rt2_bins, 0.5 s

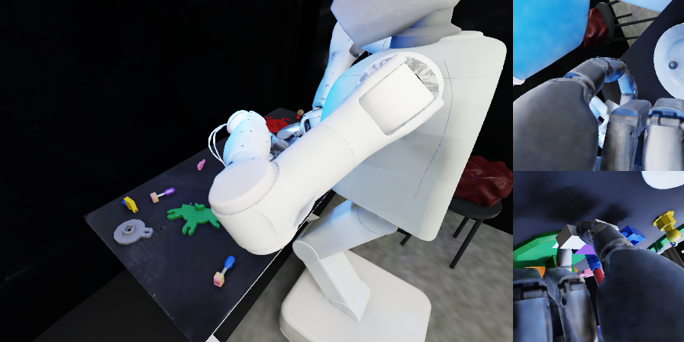R 392 -45 50, 14 35 -93, -98 16 -9, 17, tips -44 -81 199, -43 -107 199, -26 -75 100, -5 -78 93, 13 -85 83. L 234 88 174, -73 -41 -55, 68 -39 -61, 0, tips -36 91 189, -38 97 189, -25 77 99, -4 79 94, 15 84 84. Camera -80 660 622, 51 -60 -62, -77 -64 0

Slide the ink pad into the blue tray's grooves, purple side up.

0 128 128 128 128 128 128 255 128 128 128 128 128 128 128 128 128 128 128 128 128 128 128 144 130 118 144 130 144 255 128 128 128 128 128 128 128 128 128 128 128 128 128 128 128
